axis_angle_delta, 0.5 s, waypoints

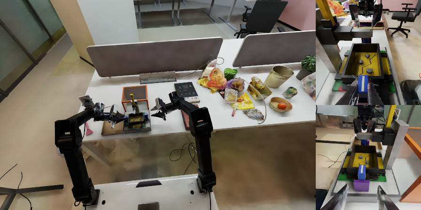R 442 -55 118, -2 95 -31, 100 3 1, 41. L 429 139 106, 5 -95 -30, -100 -5 0, 14. Camera -89 -68 831, 64 -3 -77, -9 -100 -3

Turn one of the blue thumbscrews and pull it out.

right position: 0.0 0.0 0.0; rotation: -0.45 -0.30 -0.84 0.1; gripper: 4.0
left position: 0.4 0.0 0.0; rotation: 0.02 -0.02 1.00 23.3; gripper: 0.0
